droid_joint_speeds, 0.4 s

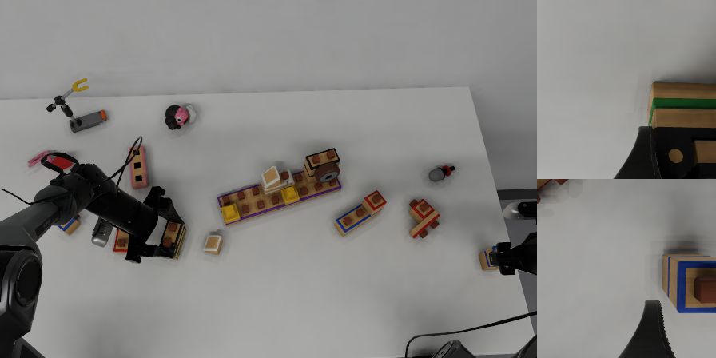R joints -50 77 -39 16 48 -59, 189 -452 89, 25 1 -97, 0 -100 0, 59. L joints -2 106 -55 -37 55 -54, 276 173 34, -14 -48 -86, 96 -27 -1, 63. Camera 5 1 853, 43 -3 -90, -6 -100 1

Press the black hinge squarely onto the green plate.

[0.00, 0.00, 0.00, 0.00, 0.00, 0.00, 0.42, 0.00, -0.01, -0.02, -0.02, 0.02, 0.00, 0.49]
